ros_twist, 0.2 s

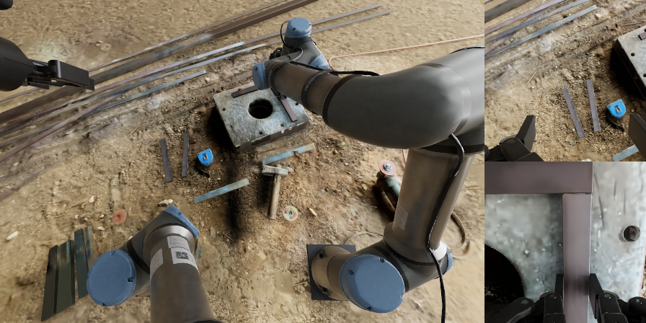R 687 -167 86, -1 0 -100, 38 -92 0, 25. L 371 349 497, 49 0 -87, -1 -100 -1, 87. Camera 77 -7 820, 37 1 -93, 2 -100 -1

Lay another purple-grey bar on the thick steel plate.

right_twist: {linear: {x: -0.002, y: 0.000, z: 0.001}, angular: {x: 0.00, y: 0.00, z: 0.00}}
right_gripper: {position: 0.005}
left_twist: {linear: {x: 0.000, y: 0.000, z: 0.000}, angular: {x: 0.00, y: 0.00, z: 0.00}}
left_gripper: {position: 0.087}
